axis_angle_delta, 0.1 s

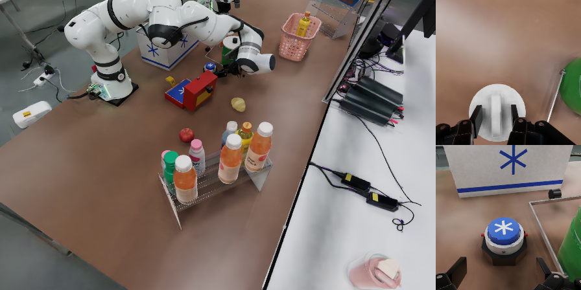R 386 -141 49, -83 13 -54, 17 99 -1, 87. L 279 175 116, 21 13 -97, 49 -87 -1, 40. Camera 867 -1152 877, -24 54 -81, 88 47 5

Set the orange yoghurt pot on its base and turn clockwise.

right position: -2.1 0.7 -1.1; rotation: 0.27 0.33 -0.90 0.3; gripper: 8.8
left position: 0.0 0.0 0.0; rotation: -0.90 0.43 0.07 0.1; gripper: 4.0
